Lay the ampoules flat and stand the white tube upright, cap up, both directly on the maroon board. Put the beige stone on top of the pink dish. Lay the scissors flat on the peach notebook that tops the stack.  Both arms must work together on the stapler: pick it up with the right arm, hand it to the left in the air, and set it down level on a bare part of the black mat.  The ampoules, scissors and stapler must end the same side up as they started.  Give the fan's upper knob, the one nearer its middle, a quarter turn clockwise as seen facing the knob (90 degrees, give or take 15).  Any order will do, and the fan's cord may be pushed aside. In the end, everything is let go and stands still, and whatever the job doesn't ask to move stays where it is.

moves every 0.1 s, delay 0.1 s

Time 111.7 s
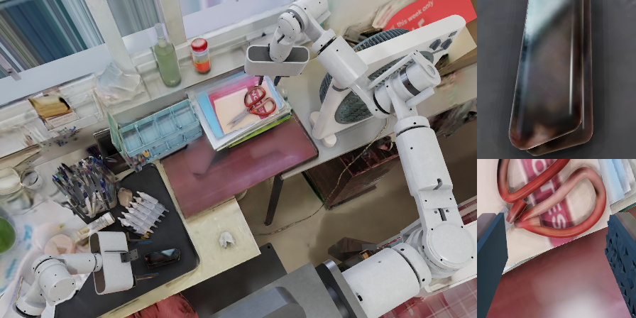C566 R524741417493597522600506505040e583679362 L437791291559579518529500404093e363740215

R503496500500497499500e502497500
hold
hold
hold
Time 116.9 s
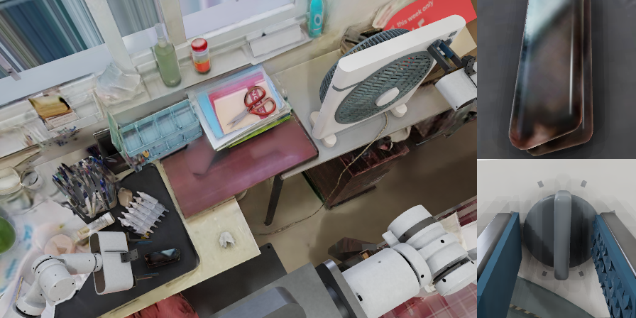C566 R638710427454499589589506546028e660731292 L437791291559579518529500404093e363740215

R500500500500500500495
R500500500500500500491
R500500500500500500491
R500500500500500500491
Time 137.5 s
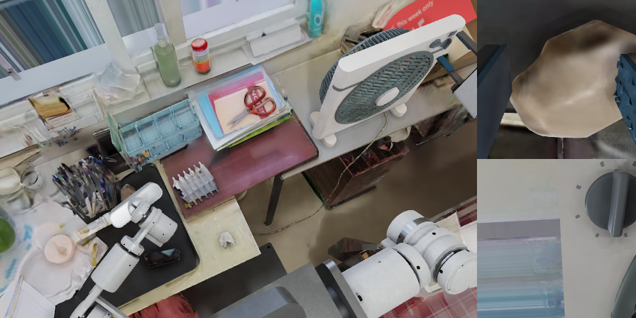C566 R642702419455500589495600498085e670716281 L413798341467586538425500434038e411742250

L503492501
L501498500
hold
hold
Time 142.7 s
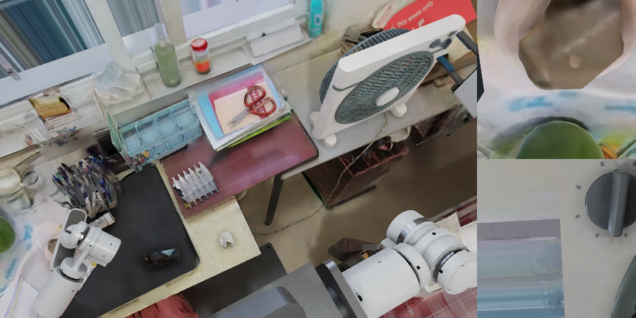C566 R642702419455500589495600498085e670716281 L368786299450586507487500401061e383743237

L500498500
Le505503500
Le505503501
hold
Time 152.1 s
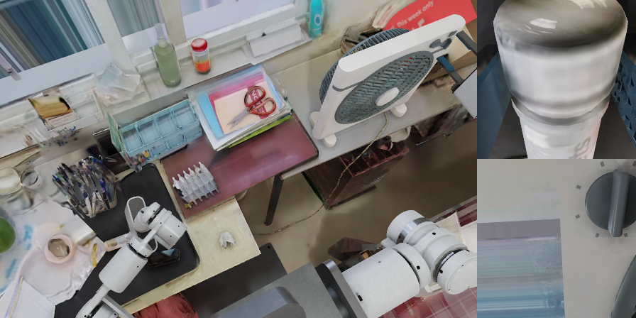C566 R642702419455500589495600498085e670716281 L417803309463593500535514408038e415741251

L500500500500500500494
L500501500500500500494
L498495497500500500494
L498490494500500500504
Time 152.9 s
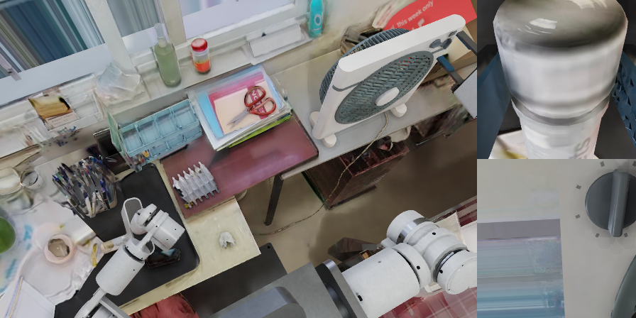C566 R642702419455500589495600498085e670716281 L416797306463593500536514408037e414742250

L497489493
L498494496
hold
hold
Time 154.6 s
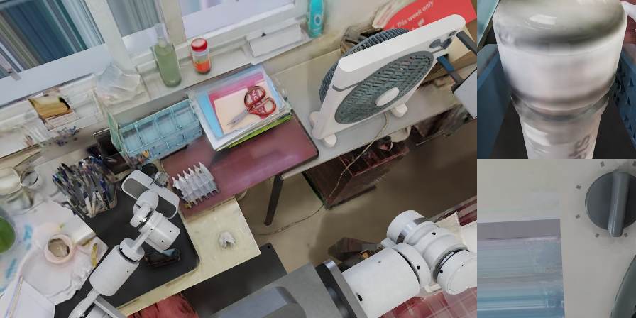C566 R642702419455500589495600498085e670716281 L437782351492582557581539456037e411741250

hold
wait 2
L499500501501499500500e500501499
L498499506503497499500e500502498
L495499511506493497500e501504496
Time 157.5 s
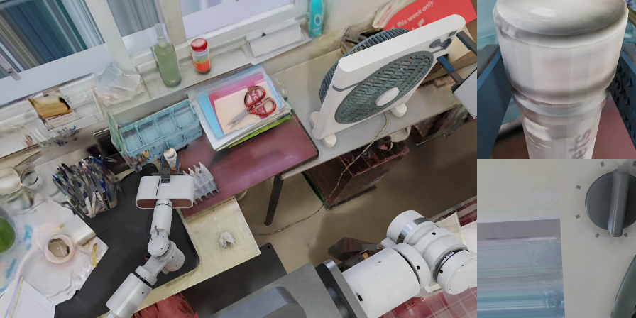C566 R642702419455500589495600498085e670716281 L446778370497534594600500503037e417755234

L500513500
L500509500
L500507500
L500503500500500500522
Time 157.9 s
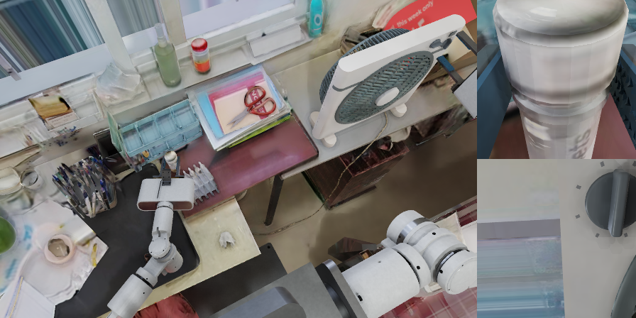C566 R642702419455500589495600498085e670716281 L446783370497534594600501503037e418755233

L501500501500500500522
L501500500500500500513
hold
hold
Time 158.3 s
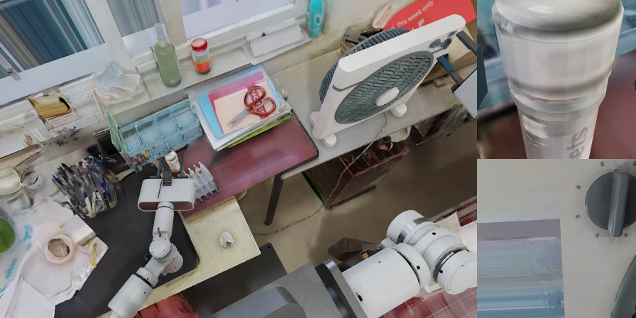C566 R642702419455500589495600498085e670716281 L446784370497534594600501503058e418755233

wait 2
L500495498
L500490494
L500488493
L500489493
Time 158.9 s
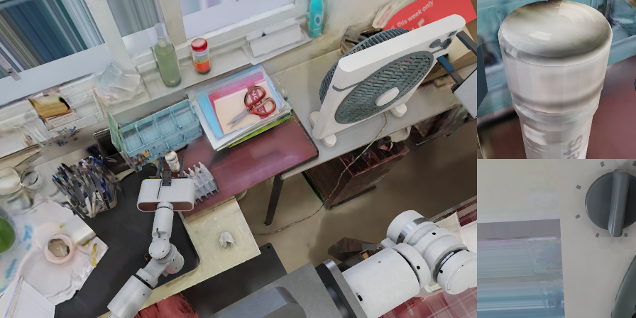C566 R642702419455500589495600498085e670716281 L446780369497534594600500503058e417756232

L500489493
L500493495
L500493496500500499512e506503495
L501490494500500500512e506503494
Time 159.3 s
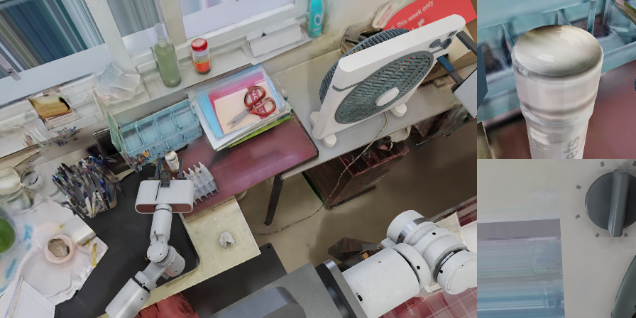C566 R642702419455500589495600498085e670716281 L446776366497534594600500503062e416757230

L500489493500499500505
L501488493
L501488493
L500493496
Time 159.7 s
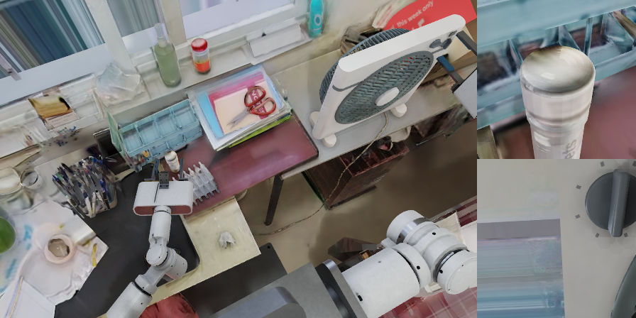C566 R642702419455500589495600498085e670716281 L447771363497533594600500503070e417758228

hold
Le504501498
Le505501498
hold
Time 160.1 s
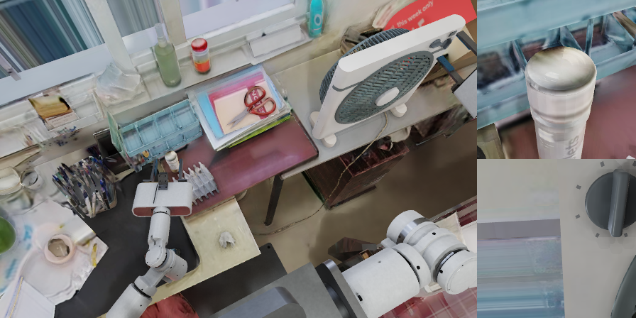C566 R642702419455500589495600498085e670716281 L446770362497534594600501503070e417758228

hold
hold
hold
hold
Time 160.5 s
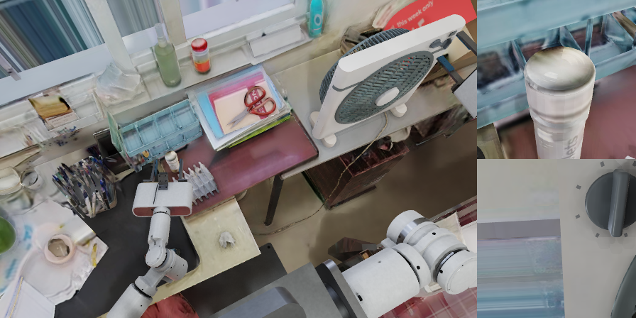C566 R642702419455500589495600498085e670716281 L446770362497534594600501503070e418758227

hold
hold
hold
hold
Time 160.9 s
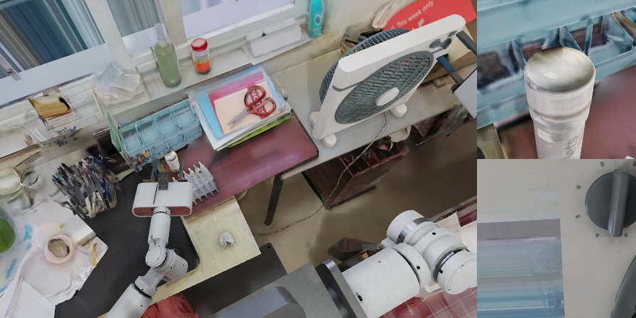C566 R642702419455500589495600498085e670716281 L446770362497534594600501503070e418758227

hold
hold
hold
hold
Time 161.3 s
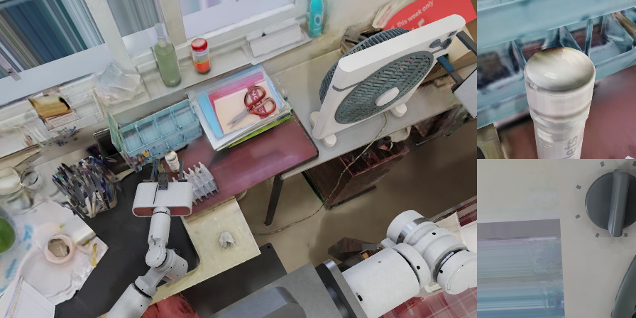C566 R642702419455500589495600498085e670716281 L446770362497534594600501503070e418758227

done
